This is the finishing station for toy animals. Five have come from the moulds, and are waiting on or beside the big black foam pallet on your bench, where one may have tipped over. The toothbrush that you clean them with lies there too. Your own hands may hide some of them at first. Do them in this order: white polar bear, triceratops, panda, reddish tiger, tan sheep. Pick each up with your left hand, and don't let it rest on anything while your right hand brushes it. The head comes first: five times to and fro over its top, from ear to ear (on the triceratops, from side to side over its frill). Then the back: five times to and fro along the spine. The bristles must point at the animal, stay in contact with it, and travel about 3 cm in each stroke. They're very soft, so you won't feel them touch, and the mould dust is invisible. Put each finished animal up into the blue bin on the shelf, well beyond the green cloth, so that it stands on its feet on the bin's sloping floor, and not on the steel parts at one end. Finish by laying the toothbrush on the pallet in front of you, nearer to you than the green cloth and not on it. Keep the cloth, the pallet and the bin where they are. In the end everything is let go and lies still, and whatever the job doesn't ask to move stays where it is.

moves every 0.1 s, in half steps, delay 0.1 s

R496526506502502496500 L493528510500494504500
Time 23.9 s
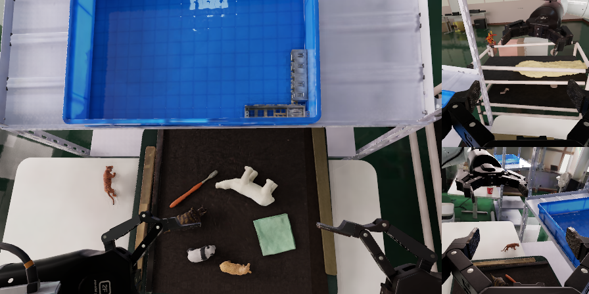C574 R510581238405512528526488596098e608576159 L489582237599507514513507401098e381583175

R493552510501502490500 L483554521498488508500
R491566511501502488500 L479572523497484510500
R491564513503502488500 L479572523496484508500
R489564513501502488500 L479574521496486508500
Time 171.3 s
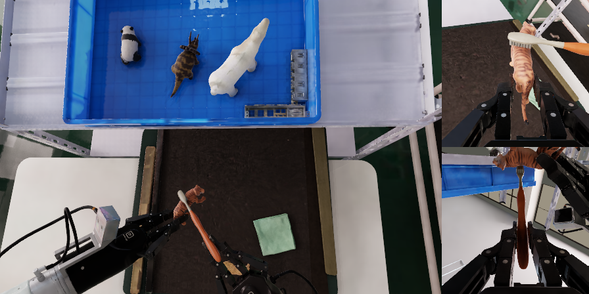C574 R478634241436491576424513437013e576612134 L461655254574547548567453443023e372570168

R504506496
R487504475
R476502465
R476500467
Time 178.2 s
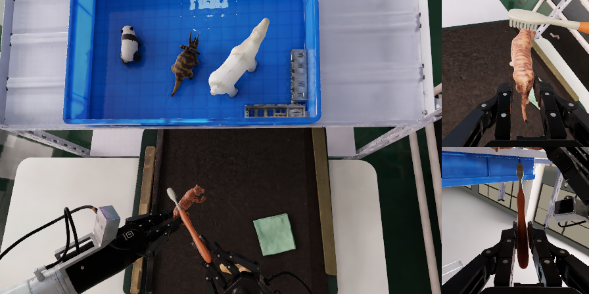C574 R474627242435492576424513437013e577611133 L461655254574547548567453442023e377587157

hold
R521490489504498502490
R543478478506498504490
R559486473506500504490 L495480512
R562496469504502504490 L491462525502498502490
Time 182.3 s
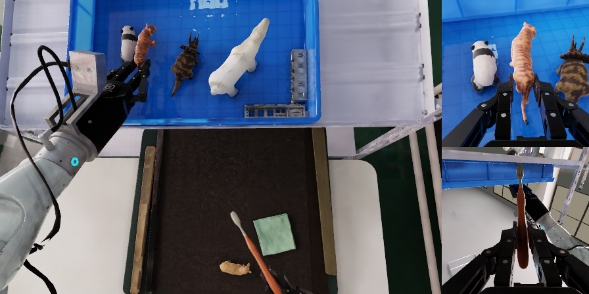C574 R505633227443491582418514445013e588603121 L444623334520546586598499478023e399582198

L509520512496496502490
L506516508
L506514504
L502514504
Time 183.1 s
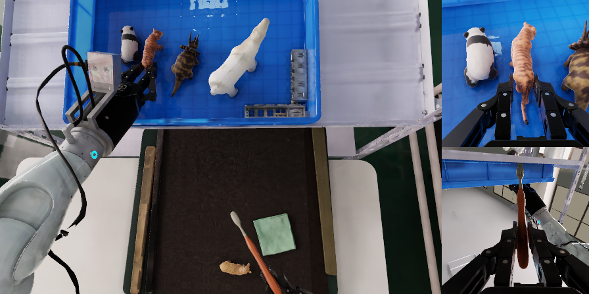C574 R505633227443491582418514445013e588603121 L445630336517549585598501481023e405584201

hold
L500502500500500500519
L500502500500500500519
L500502500500500500517
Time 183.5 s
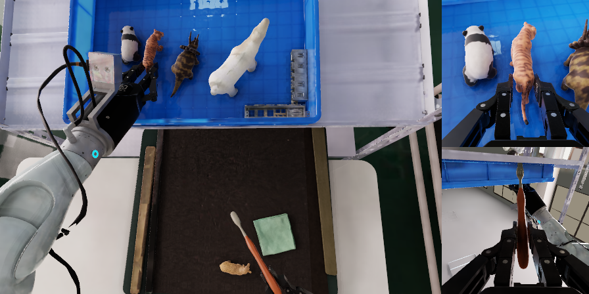C574 R505633227443491582418514445013e588603121 L445631336517550585598500481031e405584201

L500502500500500500505
hold
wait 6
L499476490500502500500
L497452482502506498500
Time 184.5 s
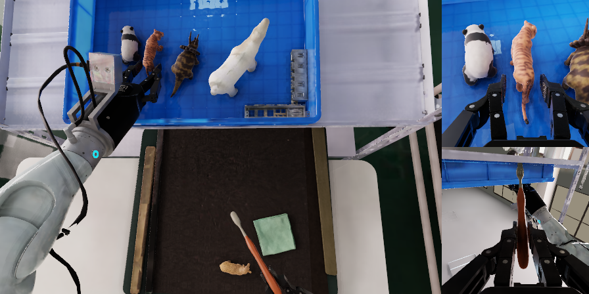C574 R505633227443491582418514445013e588603121 L445631336517550585598500481041e405584201

L491422474504510496500
L480410467502512494500
L482424455502518498500
L483442447502522502500
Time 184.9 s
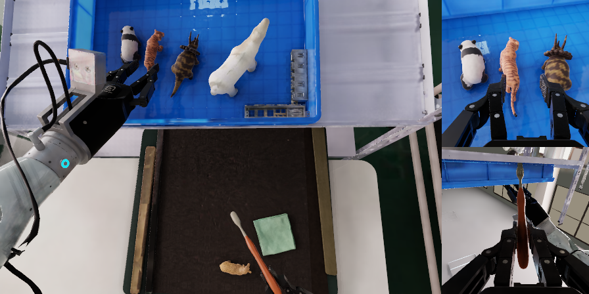C574 R505633227443491582418514445013e588603121 L448620330526549583596496472041e397579199

L484466455500518502500
L489480453498520504500
L501494440498528506500
L494500456498520504500
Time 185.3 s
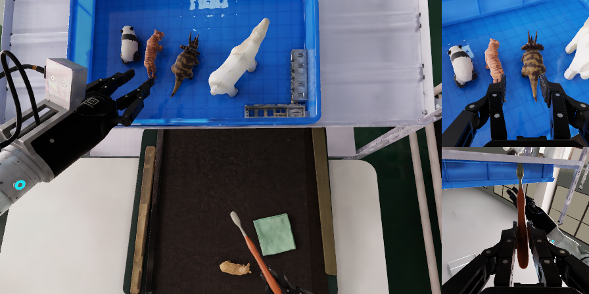C574 R505633227443491582418514445013e588603121 L449612319540549577589498455041e387572193

L492502456496518504500
L509504439496528506500
L504500456498520504500
L500504456496518504513
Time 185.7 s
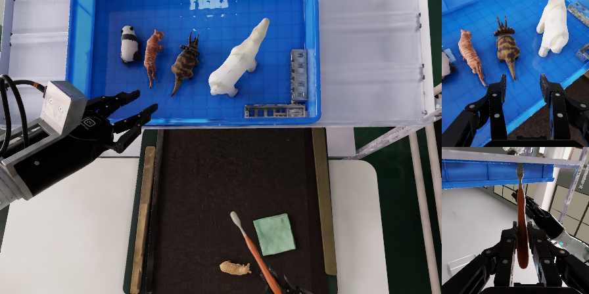C574 R505633227443491582418514445013e588603121 L451613306553553567578501437041e383569190

L511508439496526506513
L507504452498520504509
L509508451498520502500
L515516439496524504500
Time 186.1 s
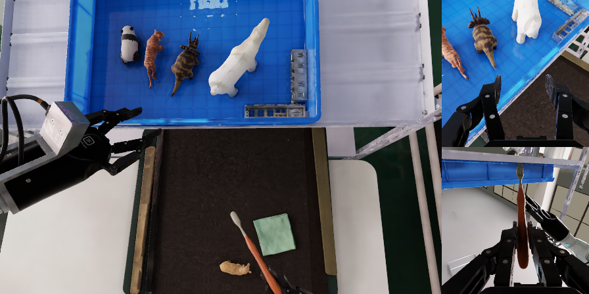C574 R505633227443491582418514445013e588603121 L454615296561556557567503425053e382567189

L513520439496522504500
L515522441498522504500
L513530439496520504500
L514536435496520504500
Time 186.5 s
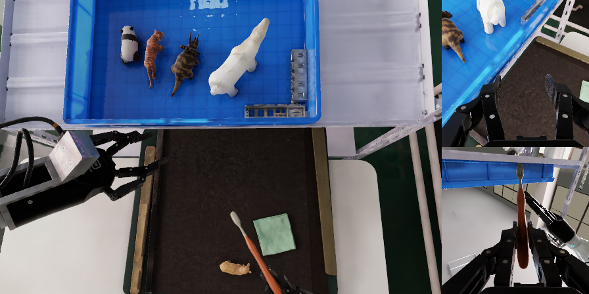C574 R505633227443491582418514445013e588603121 L457619283567559545553504415053e382567189

L510524455498512502500
L510528457496510502500
L513534449498514502500
L515544439498516502500
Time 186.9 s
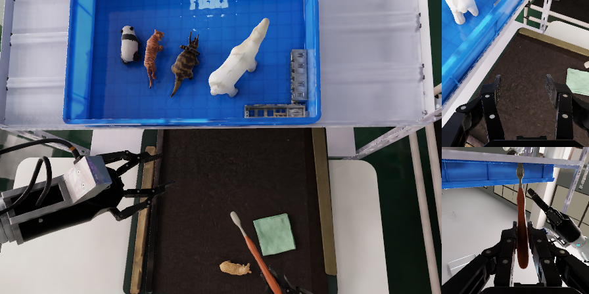C574 R505633227443491582418514445013e588603121 L460624275570560538545504411053e381569187

L508532456498510502500
L510532455498510502500
L513536449498514502500
L515544439496514502500
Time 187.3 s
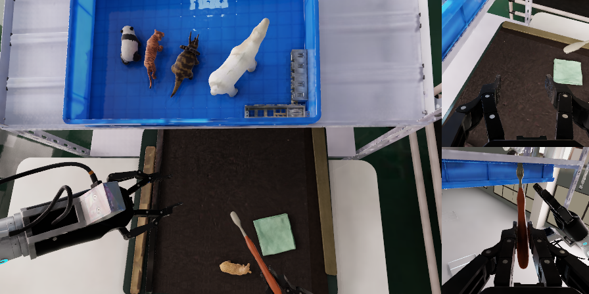C574 R505633227443491582418514445013e588603121 L463632264572562530535504407053e380572184

L512530457498510502500
L512532457498510502500
L513538449498512502500
L515544439498516504500
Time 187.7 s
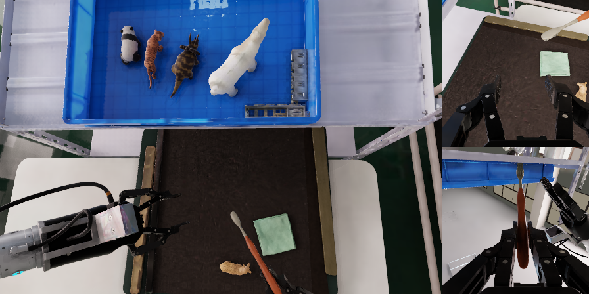C574 R505633227443491582418514445013e588603121 L466640255574563523527503404053e380574182

L510530459498510502500
L510530459498510502500
L515538447498514502500
L519544437498516502500
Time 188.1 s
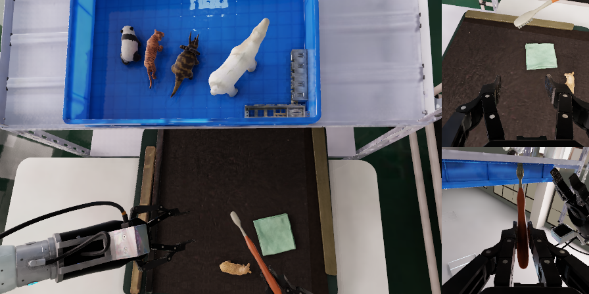C574 R505633227443491582418514445013e588603121 L468647246574565517519503402053e380577180

L514530457498510502500
L514530457498510502500
L517534451498514502500
L519544437496516502500
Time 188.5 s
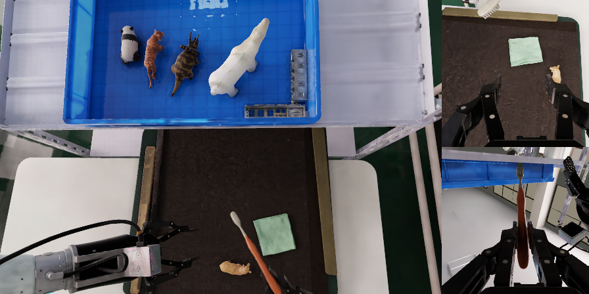C574 R505633227443491582418514445013e588603121 L471654236574567510511503401053e381579179

L514528457498510502500
L512532457498510502500
L515540453500514502500
L519548441498514502500
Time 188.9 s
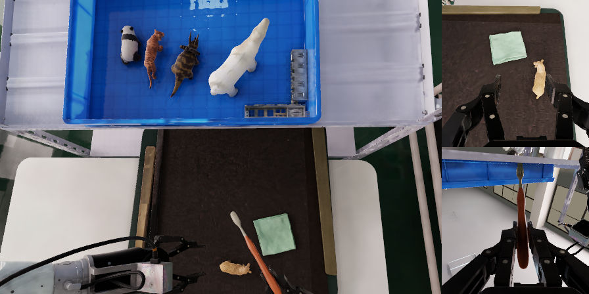C574 R505633227443491582418514445013e588603121 L473661227573568503502502400053e382582178

L514530461498510500500
L512538471498508500500
L515556475498508502500
L518562469498508502500
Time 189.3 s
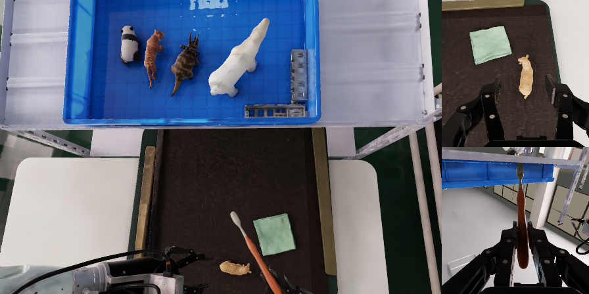C574 R505633227443491582418514445013e588603121 L475668220573569498495502400053e384585177

L515540479
L509534489
L506538500
L508536500498502500500
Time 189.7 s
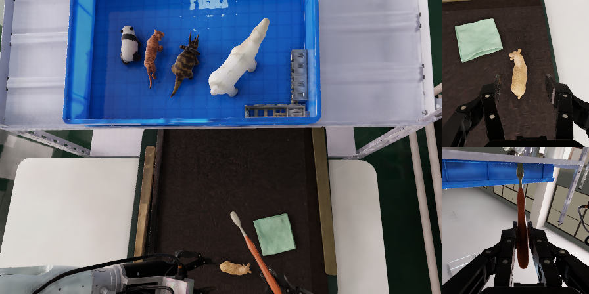C574 R505633227443491582418514445013e588603121 L477679216572569495491501400053e387590178

L508528500
L508518502
L506514500
L504514500
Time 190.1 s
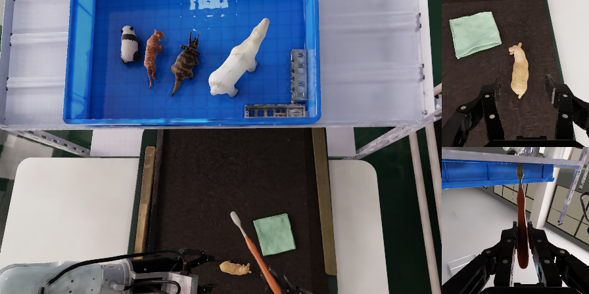C574 R505633227443491582418514445013e588603121 L478685216572570494491500400053e391593179

L504514500
L504514500
L504514500
L502510500
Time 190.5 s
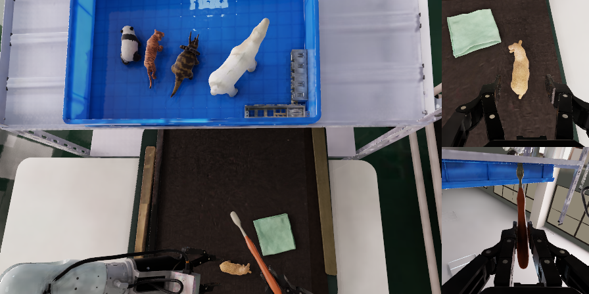C574 R505633227443491582418514445013e588603121 L479688216572569494491500400054e392594180

hold
hold
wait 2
L502514500
L506530500
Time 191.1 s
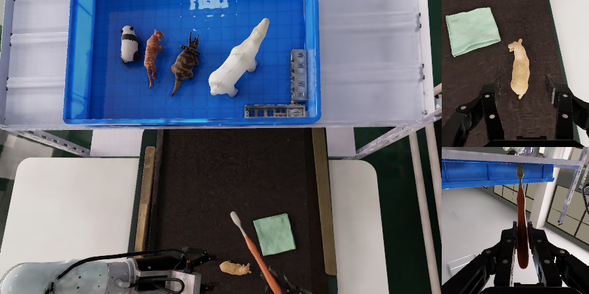C574 R505633227443491582418514445013e588603121 L479689217572569494491500400054e394595180

L510542499
L512542497
L510536497
L508518498
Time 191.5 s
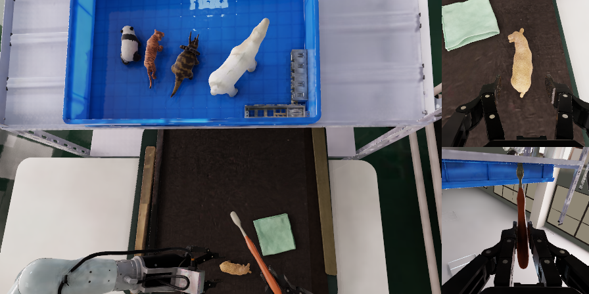C574 R505633227443491582418514445013e588603121 L480697217572570494490501400054e398598181

L506514500
L506516502
L506516502
L506512504
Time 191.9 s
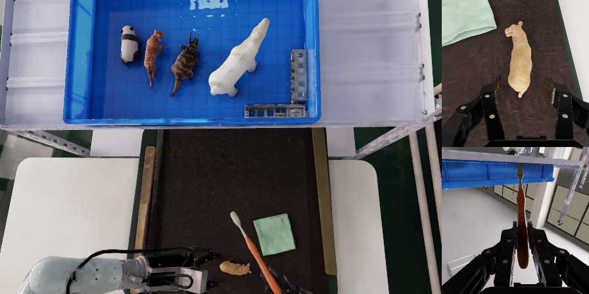C574 R505633227443491582418514445013e588603121 L481701216571570493490500400054e401600182

L506512504
L506512506
L506512506
L506504504
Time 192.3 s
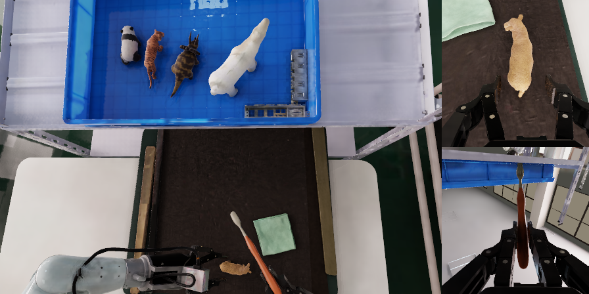C574 R505633227443491582418514445013e588603121 L481704216571570493490500400054e404601183

L504498504500500498460
L502496504500500498460
L502496502500500500460
L504496502500500500474
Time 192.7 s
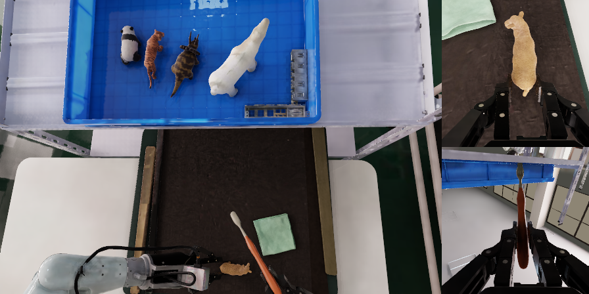C574 R505633227443491582418514445013e588603121 L481705216572569493490500400027e405601184

L500498502500500500474
L498500500500500500474
hold
hold
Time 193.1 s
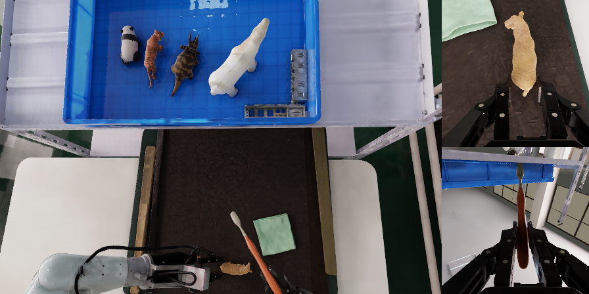C574 R505633227443491582418514445013e588603121 L481705216572570493490500400027e405601184

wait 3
L498470502
L498442502
L489434513500494498490
L477438521496486496490
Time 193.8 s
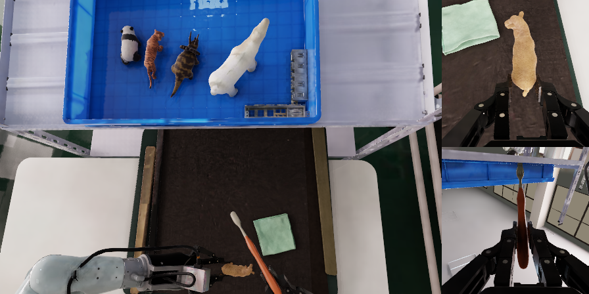C574 R505633227443491582418514445013e588603121 L483696217573568493492499400027e400599182

L475438527494484496490
L474444533492480494490
L472448546491474490490
L476468533494480494490
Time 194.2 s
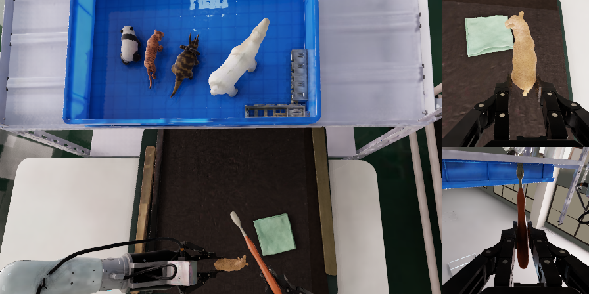C574 R505633227443491582418514445013e588603121 L479684223576565500505493400027e393594180

L474472529492480494490
L474460541487474491490
L478472533492480492490
R495490516496492502490 L478472531494480494490
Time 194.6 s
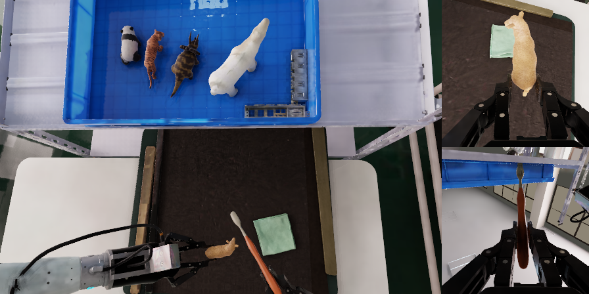C574 R505633227443491582418514445013e588602122 L475676231579560508520486403027e389592178

R488478533494482504490 L476462539487474491490
R493480526498486500490 L478474533494482494490
R488476535496480500490 L476472533492480494490
R477468551490468507490 L476456545487472489490
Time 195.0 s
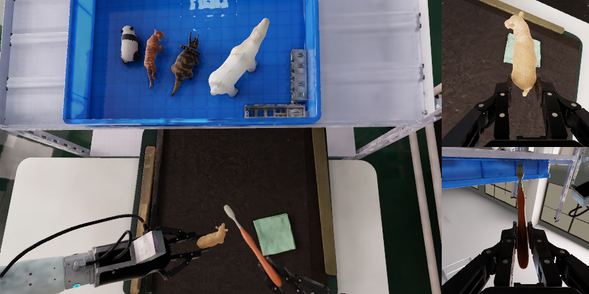C574 R503630233436492576424509436013e593599130 L472669237581557516533477408027e386590176

R484456565496470504490 L469454552489470491490
R485470551496474500490 L472466540490474493490
R486476539496478500490 L476472531494480494490
R486490531500484500490 L479480525494484496490
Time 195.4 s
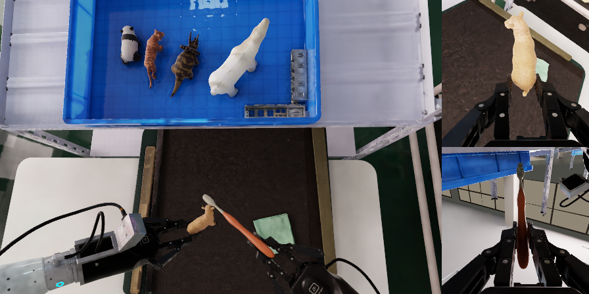C574 R499622244422492562438501422013e598594149 L467660246581552527548467419027e383588172

R481506521500490500490 L485484521496488496490
R477508515500492500490 L489486517498490496490
R483504513500494502490 L491490515496492498490
R487504511500496502490 L491492513496494500490
